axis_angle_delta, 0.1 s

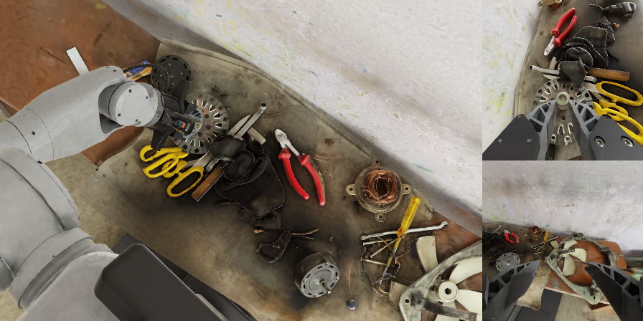R 241 -406 255, 74 31 -60, 37 -93 -3, 79. L 303 279 94, 37 -33 -87, -92 -27 -29, 16. Camera 114 -28 1313, 16 15 -98, 68 -73 0

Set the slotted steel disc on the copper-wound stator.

left position: 0.8 0.6 1.6; rotation: -0.98 -0.21 -0.03 1.5; gripper: 0.0
